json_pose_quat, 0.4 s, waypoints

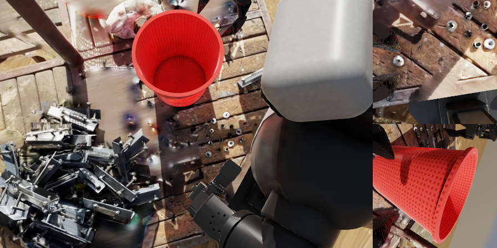R 351 -244 167, 23 91 -33, 93 -12 34, 92. L 97 183 16, -2 -12 -99, -99 16 0, 37. Camera 160 203 1162, 9 -16 -98, -86 -51 0
{"right": {"position": [0.351, -0.244, 0.167], "rotation": [0.265, -0.543, -0.609, -0.513], "gripper": 0.092}, "left": {"position": [0.097, 0.183, 0.016], "rotation": [0.045, 0.646, -0.761, 0.040], "gripper": 0.037}}

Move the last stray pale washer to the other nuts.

{"right": {"position": [0.350, -0.244, 0.167]}, "left": {"position": [0.098, 0.184, 0.011], "rotation": [0.045, 0.647, -0.761, 0.040], "gripper": 0.038}}
